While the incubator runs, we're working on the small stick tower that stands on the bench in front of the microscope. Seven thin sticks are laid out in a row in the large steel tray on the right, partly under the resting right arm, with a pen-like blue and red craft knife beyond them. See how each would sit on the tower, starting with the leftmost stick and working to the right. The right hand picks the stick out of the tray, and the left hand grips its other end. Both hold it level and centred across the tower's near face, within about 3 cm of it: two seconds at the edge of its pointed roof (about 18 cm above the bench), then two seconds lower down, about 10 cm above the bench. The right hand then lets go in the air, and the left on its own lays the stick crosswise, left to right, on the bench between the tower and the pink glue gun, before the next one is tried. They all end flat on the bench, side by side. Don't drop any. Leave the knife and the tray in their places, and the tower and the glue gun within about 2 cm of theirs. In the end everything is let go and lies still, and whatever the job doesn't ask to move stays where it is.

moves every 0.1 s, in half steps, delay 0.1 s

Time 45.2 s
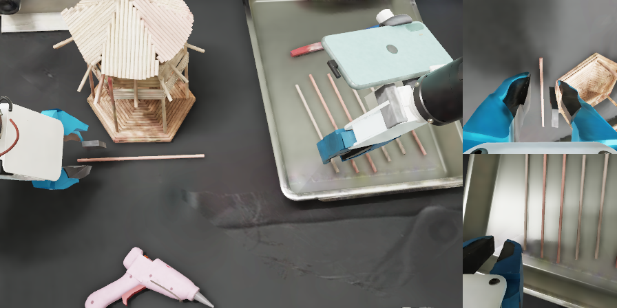C564 R554659327477595519592515536015 L470661321524591534494467594016

L477442470516502495508
L481452466515502497500
L486458466515502497500
L489462465515502497500
L490466470513502497500
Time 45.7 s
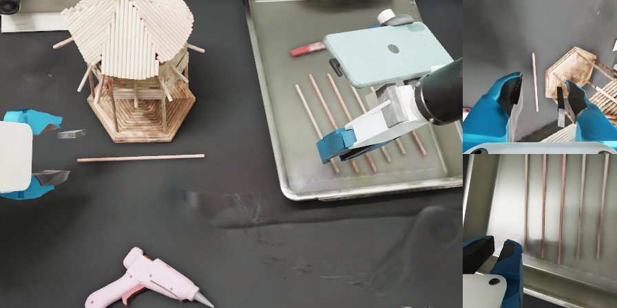C564 R554659327476595519592516535015 L466650317526585545494455589028

L493474474510502498500
L497482480
L498486481505500498500
L498486481
L497486480505500498500
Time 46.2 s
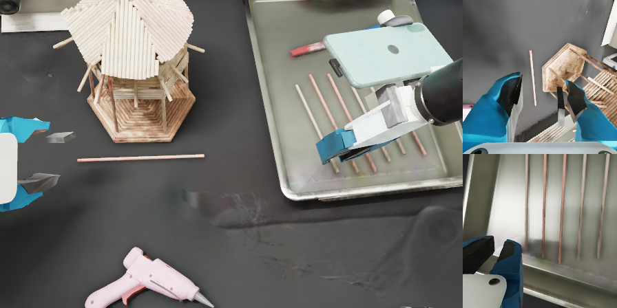C564 R554659326476595519592516535015 L464646314527582551495448586028

L497484480507502499500
L498484481507502499500
L500488482
L501494485
L502498487
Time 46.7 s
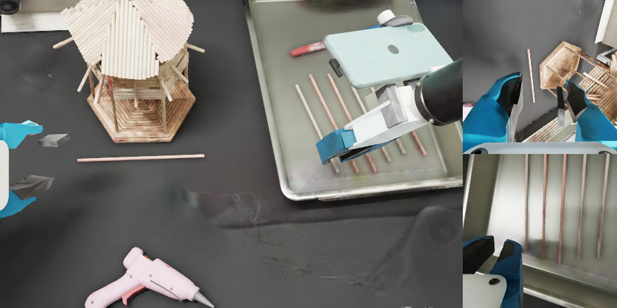C564 R554659326476595519592516535015 L463643312527579555495444583028

L503498490
L503498490
L502498492
L504498493
L502500496
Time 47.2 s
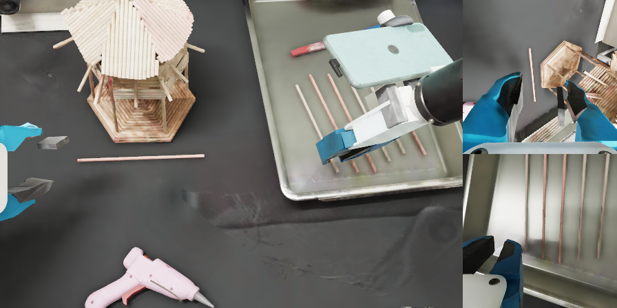C564 R554659326476595519592516535015 L463643311527579554495445583028

hold
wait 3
R507508508495500497500
R515518514491498495500
R523532521483498494500
R530540524482496491500
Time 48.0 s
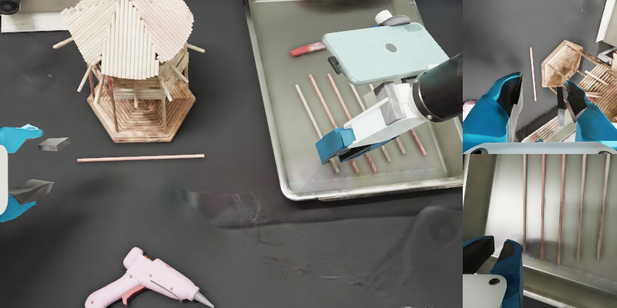C564 R554661327477596515592517535015 L464643311528579554495445583028

R524530519487496491500
R516528513492498494500
R510528507496498495500
R505522507
R505522507
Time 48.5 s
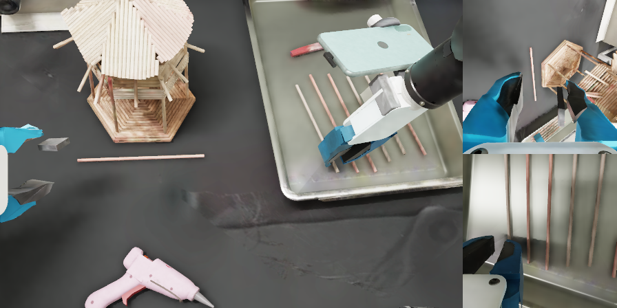C564 R557668329479598506592517534015 L464643311528579554495445583028

R505524507
R504520506
R504520506
R504520506
R502520505
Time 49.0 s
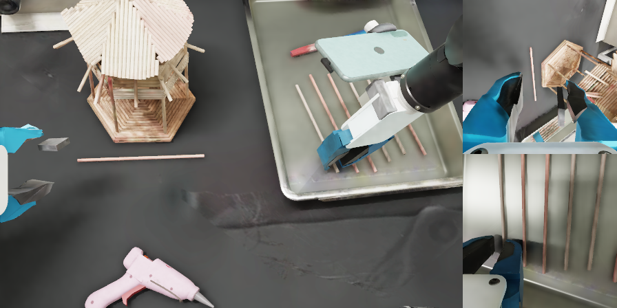C564 R558671329480598506592517535015 L464643311528579554495445583028

R501520507
R501520507
R501520507
R501520507501500498491
R501520507501500498491
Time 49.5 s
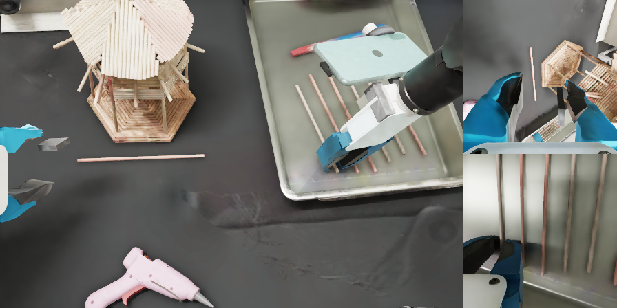C564 R558672329480598506592516535012 L464643311528579554495445583028

R500518504
R501516503
R502516501
R502516501
R502514501
R502516501
R502516501
R502514501
R502514501
R502516501
R502516501
R502514501
R502514501
R502516501
R502516501
R502490501500500500500
R502464501504500502500
R497438496514500503500
R495414497526498506500
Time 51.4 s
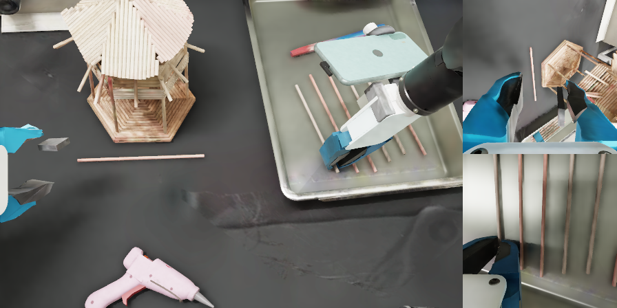C564 R558671329480598508592516535004 L464643311528579554495445583028

R492418498526498506500
R477440484521486497500
R463458472519474489500
R454472467517464484496
R455480470514462480500
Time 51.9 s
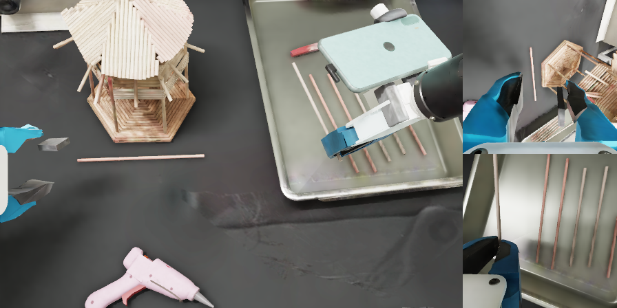C564 R553658327479595522588509547003 L464643311528579554495445583028

R457486474515462479500
R459484479518462478500
R455482482522462480500 L501494503503500499500
R452478484522464482498 L502488505504500500500
R448476483524464483498 L503478511508500502500
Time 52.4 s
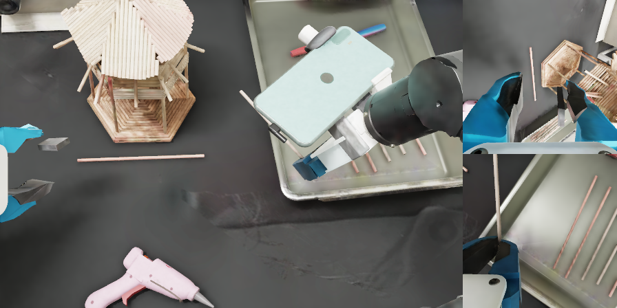C564 R543656320485596524570493571003 L464643311528579554495445583028

R446476482524464483498 L504470513510500503500
R446472483526464484498 L504462518513500502500
R445470485527466487498 L503456521514498503500
R445460497530466486498 L503454524514498503500
R448454505531468487498 L503454524514498503500
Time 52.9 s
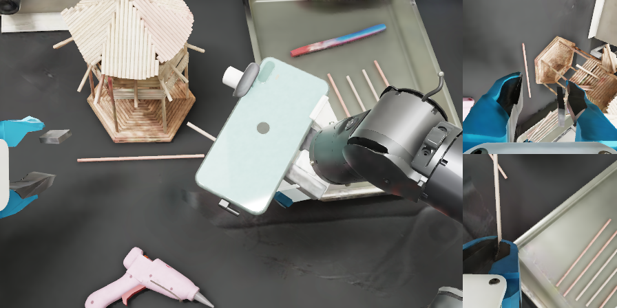C564 R532654314489593535545474585003 L465639312528577558495441581028

R449446517534470486498 L504454522514500503500
R450446524535470484498 L504454522516500504500
R447442529535472484498 L505452521517500502500
R444436534537472485498 L505452521515500501500
R440430534538474488498 L505452521515500501500
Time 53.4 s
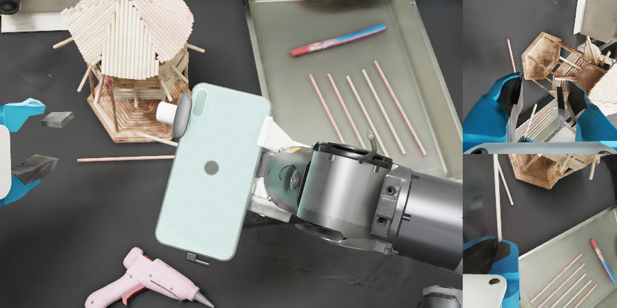C564 R522646315488585551520452585003 L466632315527573563496436576028

R436426533539474489498 L506452519515500501500
R453442526528484494498 L503460515513498502500
R452442525527486496498 L503462515511498501500
R445438528529484497498 L503462515511498501500
R443436527529484497498 L503462515513500502500
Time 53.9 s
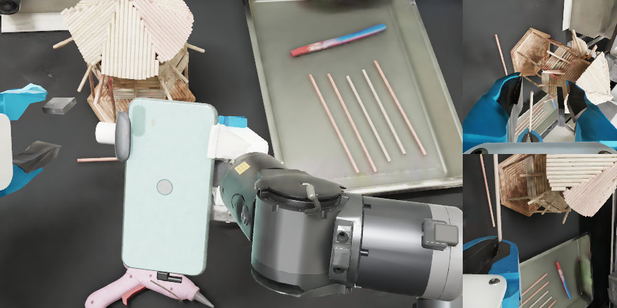C564 R510637320484575564502435576003 L468627316527570566495432573028

R452446541522490500498 L507474526511500501500
R465456552515494501498 L509486536509500500500
R478468543511496501498 L506490532506498501500
R485474530508496502498 L509500536
R486478515506496501498 L512508538
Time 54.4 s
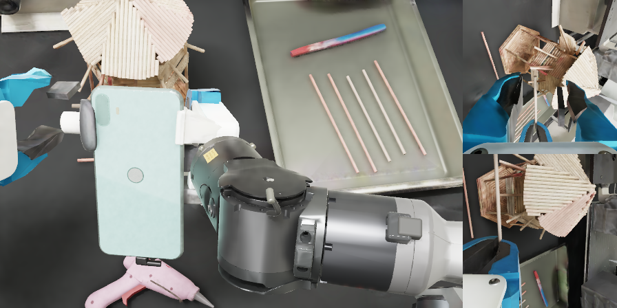C564 R504631326482569570497428570003 L469624319527566570495428570028

R487478512505496503498 L510504534
R488480510505498503498 L508506533
R488480510505498503498 L508506529
R491482509 L508506529
R495488506 L508508524
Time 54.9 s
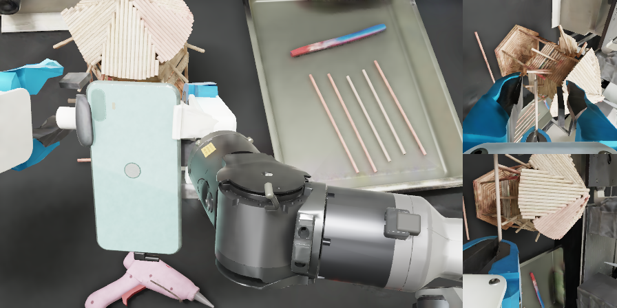C564 R503630327481568571497427568003 L471627324526567570495429570028

R496494503 L506508519
L506510519
L506512519
L504512518
L504508513
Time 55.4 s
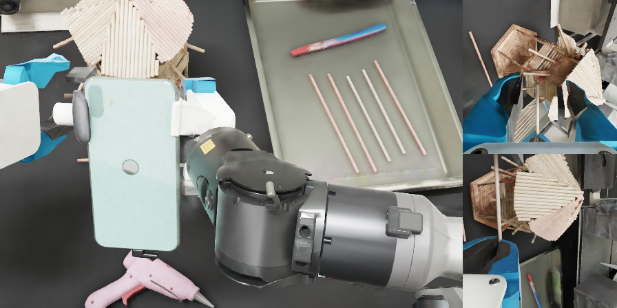C564 R502628328480567572497426568003 L472628327526567570495429570028

L503504511
L503504508502502501472
L503504508502502501472
L502504510502500501488
R499504497 L500500509
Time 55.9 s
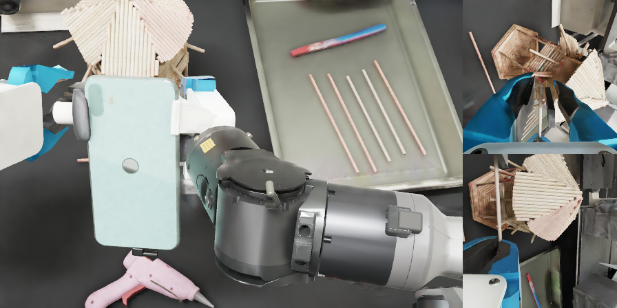C564 R502628328481567572497426567003 L472629327527567569495429570003

R499504497 L501498507
R499502497 L499500506
R500502496 L500500504
R500502496
R500502496
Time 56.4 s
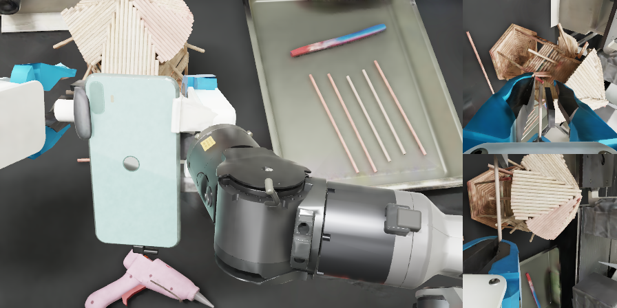C564 R503628329481566572497426567003 L473629328527567570496428570003

R499502497
R499502497
R499502497
R499502497
R499502497
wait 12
R497508496 L498506499
R497516496 L497514496
R496528494 L500524496
R496534494 L498530495
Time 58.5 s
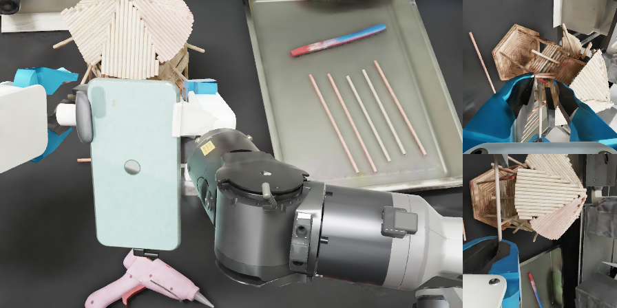C564 R503630328481567572497427568003 L473631328527567569496429570003

R496538495 L497534496
R494538495 L496534495
R494536495 L496532495
R494536495 L496532494
R495536497 L497532496
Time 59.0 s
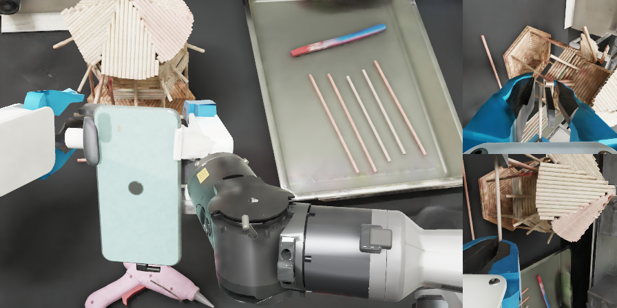C564 R504639326482567572497427568003 L473640326527568569496430571003

R495536497 L497532496
R495534502 L497528501
R495532506 L497526505
R495520509 L496514507
R496514516 L497508514
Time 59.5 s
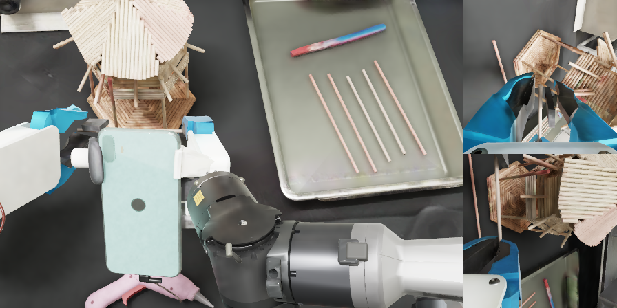C564 R504646325481567572497426568003 L473647325527567569496429570003

R495508522 L497504519
R494508524 L496504521
R494508524 L496502521
R494504520 L496500516
R494504520 L496498516
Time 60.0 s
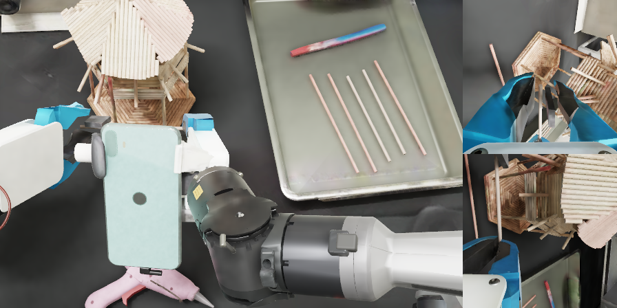C564 R504649328481567572497427568003 L473650328527567569496429570003

R495504522 L497498519
R494502520 L498496517
R495500515 L498494513
R495498513 L498492508
R495498511 L497492505
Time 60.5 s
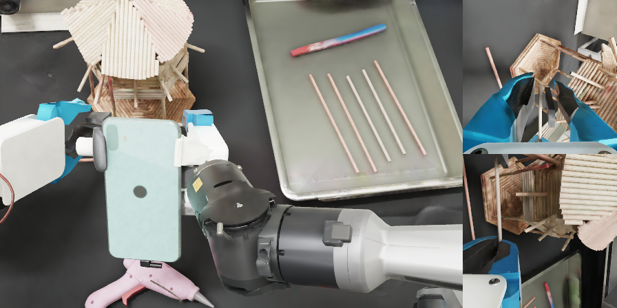C564 R504650330481567572497427568003 L473651330527567569496429570003

R495498511 L497490505
R495498509 L497490505
R498498508 L500492504
R499498506 L501492503
R500500504 L502494501
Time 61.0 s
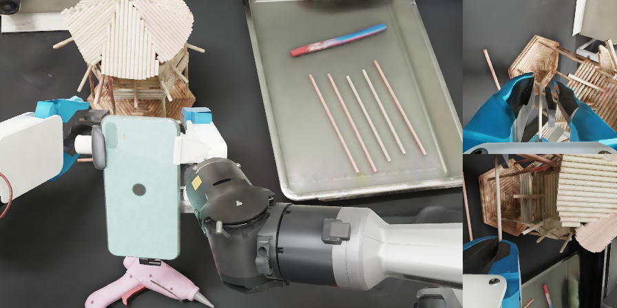C564 R503649331481567572497426568003 L472650330526567570497428570003

L503496499
L504498497
L504498497
L504498497
L504498497
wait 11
R500500500500500500514
R500500500500500500513
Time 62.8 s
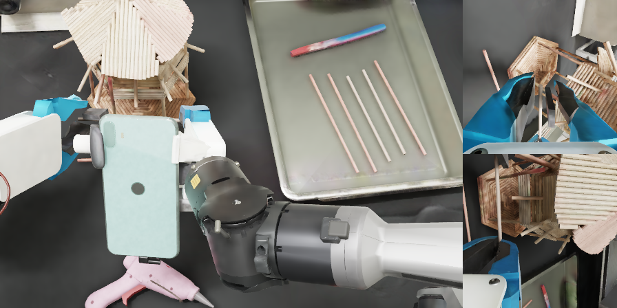C564 R502649331480566572497426567005 L472650331526567570496429570003

R502500501500502500509
L501504498
L501504498
L501504498
R513482484 L499504497
R527470469 L499504497
R553466466496504503500 L502512492494502499498
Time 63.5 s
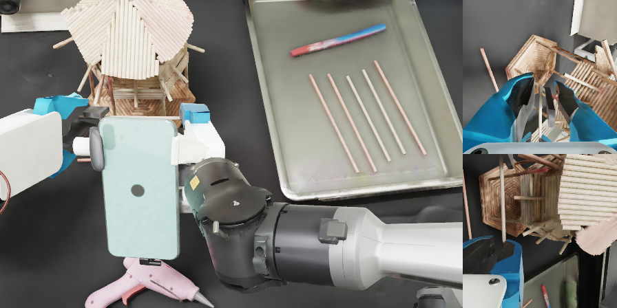C564 R503649330480567572496426567015 L473649331527566570495428570003

R579472473495508502500 L503520486487502500498
R589476485496510500500 L504528479484504501498
R589488496487520504500 L505550460470504502498
R585500505480528508500 L504568444456504502498
R574504509476534512500 L497578436446502504498
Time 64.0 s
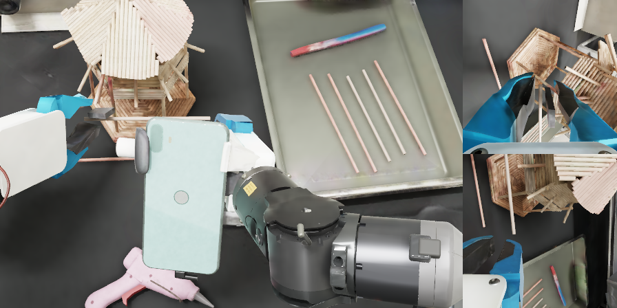C564 R515645325482571568504431572015 L475649329529570566493433574003

R563506509476536517500 L492582433444500508498
R554502509477536519500 L486582444444498509498
R546496510477536522500 L485582454444498512498
R545494509477534522500 L486580466456498511498
R543494508477534522500 L488578471468500510498
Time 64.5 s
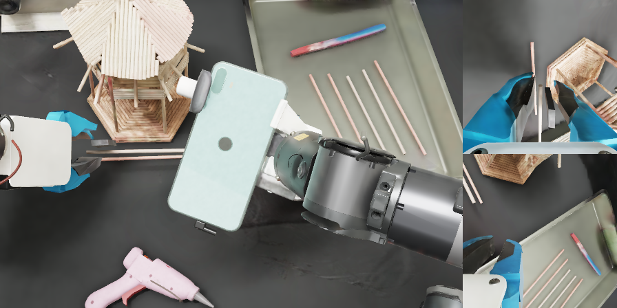C564 R528648326491581557532448579015 L474660322526587541492460591003

R543494508477534522500 L489566474478502509498
R546494508479534523500 L491556478485504508498
R551496506479534523500 L492544480490506506498
R555498503478534525500 L493540483493506505498
R555500501478532525500 L491538482493506505498
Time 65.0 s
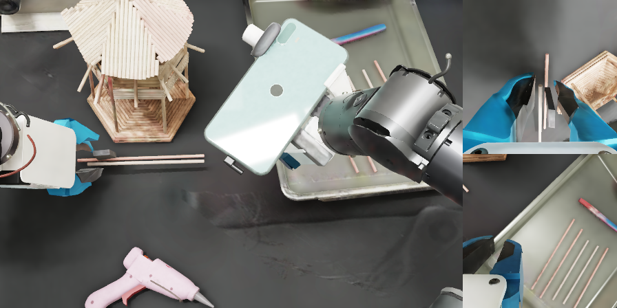C564 R538650327492589544559468574015 L474667321524591534491467594003

R555504499477532524500 L492534480491504504498
R555508499477532522500 L494532481491504504514
R555514497477532522500 L492530480491504504508
R555524494476532521500 L492530480491506504500
R554530491474532520500 L494528481493506505500
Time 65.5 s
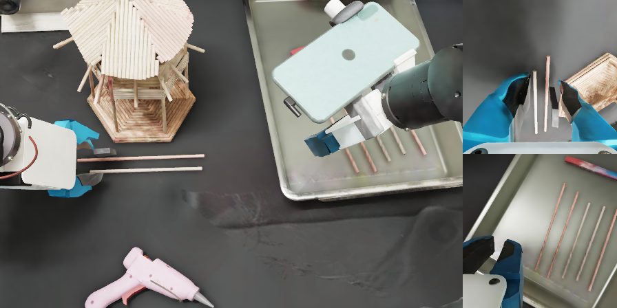C564 R550652328487594532580491560015 L474668321523591533491468594012

R551534488473532522500 L493510483494504504500
R550536485475532523500 L495488488
R537528485480526521500 L488456487502502501500
R526520484485520517500 L480430486507502499500
R512512486489512512500 L480434490508502497500
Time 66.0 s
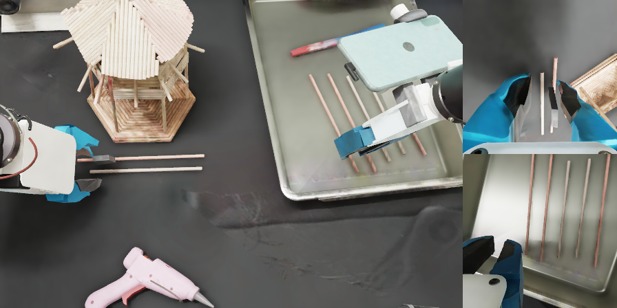C564 R561658328479595522591511540015 L473667318523592531493470595011

R503506486492506507500 L474432485513502496518
R497504487495502504500 L472430479519502494518
R497502487 L477438479516502495509
R497502487 L480450474515504497500
R497500487 L482458473515504497500
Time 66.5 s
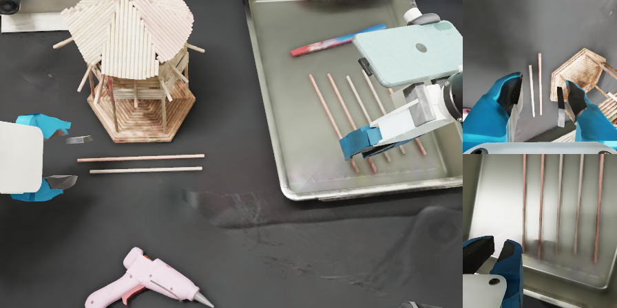C564 R562659328477595521592515535015 L467654317525587541493459591028

R498500490 L486460470515504497500
R498500495 L488466476513502497500
L493470478510502498500
L497480483505502498500
L499484484505502498500
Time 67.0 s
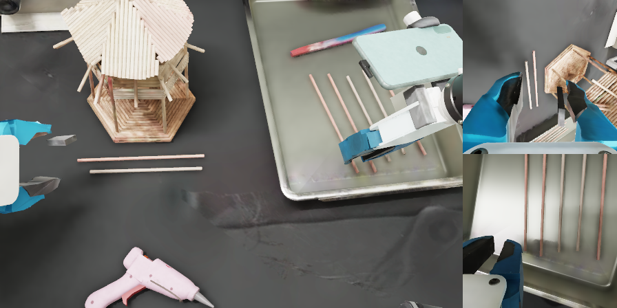C564 R562660327476595519592516535015 L464647314527583550494450586028

L497486483505502498500
L497484483507502499500
L497482483507502499500
L499482484507502499500
L500486487
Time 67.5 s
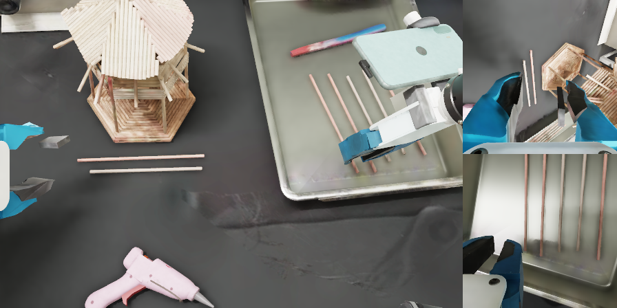C564 R562660327476595519592516535015 L463644312527580554495446584028

L502492487
L503496490
L505498491
L505498491
L505498491
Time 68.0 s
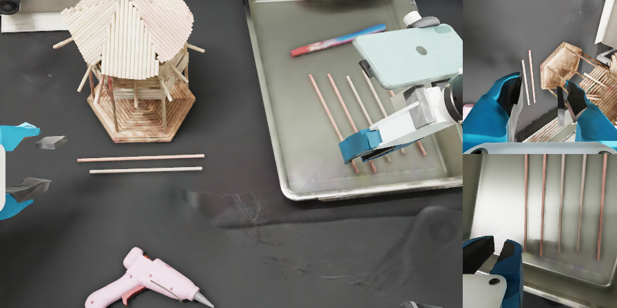C564 R562659327476595520592516535015 L463643311527579555495444583028

L504498493
L502498496
hold
hold
hold
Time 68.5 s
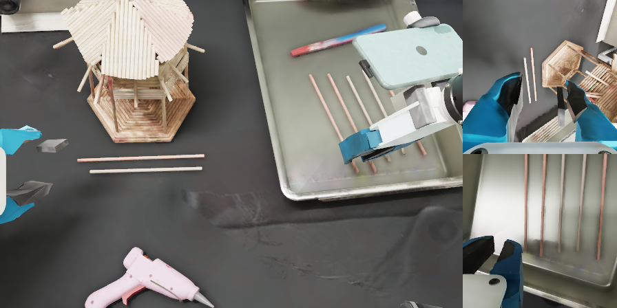C564 R562659327476595520592516535015 L463643310528579554495445583028

hold
R508510506495498497500
R516520513489498495500
R522534518483498494500
R528542521480498490500
R521532515484498492500
R512530508489498495500
